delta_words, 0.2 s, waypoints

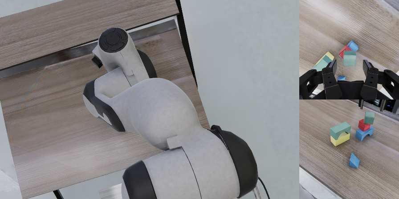R -60 1242 303, 7 99 -7, 68 0 73, 53. Camera 1364, 0 98 20, 100 0 0

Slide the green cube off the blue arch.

R right 1 down 23 near 2 cw 1 open 1
